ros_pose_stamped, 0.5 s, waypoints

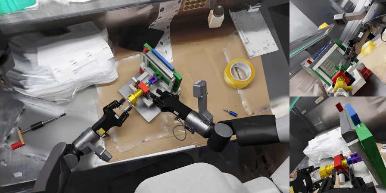R 392 -85 133, 83 51 -22, 33 -77 -54, 29. L 398 32 110, 39 -92 9, -63 -34 -70, 32. Camera 108 61 1099, 29 -10 -95, -34 -94 0
right_pose: {position: {x: 0.3920, y: -0.0846, z: 0.1330}, orientation: {x: -0.781, y: 0.015, z: -0.525, w: 0.338}}
right_gripper: {position: 0.0286}
left_pose: {position: {x: 0.3976, y: 0.0317, z: 0.1101}, orientation: {x: 0.380, y: -0.559, z: 0.723, w: 0.142}}
left_gripper: {position: 0.0319}

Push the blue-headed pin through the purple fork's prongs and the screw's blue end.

right_pose: {position: {x: 0.3921, y: -0.0847, z: 0.1330}, orientation: {x: -0.780, y: 0.014, z: -0.526, w: 0.339}}
right_gripper: {position: 0.0285}
left_pose: {position: {x: 0.3975, y: 0.0304, z: 0.1039}, orientation: {x: 0.380, y: -0.546, z: 0.733, w: 0.141}}
left_gripper: {position: 0.0000}
